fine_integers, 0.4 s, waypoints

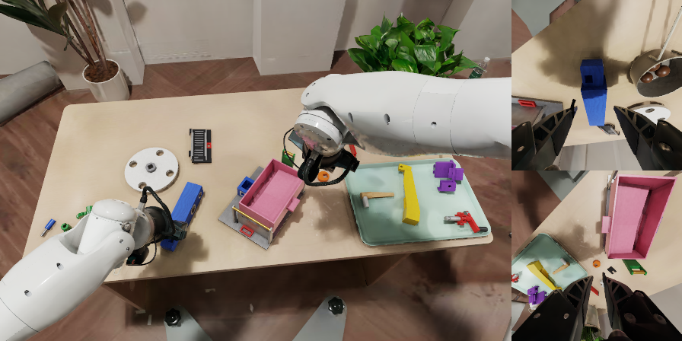R 490 -150 195, 24 -15 -96, 57 82 1, 15. L 423 206 69, 47 -18 -86, 37 93 1, 59. Camera 83 16 816, 53 -2 -85, -5 -100 0
49045,-15009,19484,8576,27327,-1087,1463,42304,20563,6904,4925,25699,-1253,5853

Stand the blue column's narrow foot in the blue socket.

49075,-21825,20513,8744,27322,-1159,1512,42820,20286,6572,4834,25761,-1287,5918
